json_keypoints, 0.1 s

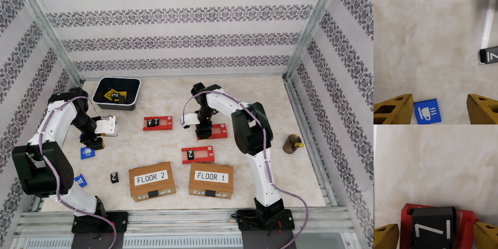R 379 -80 31, -5 19 -98, 98 22 -1, 63. L 280 308 134, 1 -20 -98, -100 -7 0, 46. Camera -167 -41 893, 56 2 -83, -1 -100 -3
{"right": {"points": [385.4, -102.9, 148.9, 338.7, -88.5, 31.7, 419.7, -70.6, 31.0]}, "left": {"points": [278.3, 332.0, 252.0, 246.9, 306.3, 134.4, 312.4, 310.5, 134.3]}}

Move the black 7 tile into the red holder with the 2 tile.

{"right": {"points": [386.7, -102.3, 148.7, 341.3, -87.4, 31.3, 421.2, -69.9, 31.1]}, "left": {"points": [278.3, 331.8, 252.0, 247.1, 306.3, 134.3, 312.7, 310.6, 134.3]}}
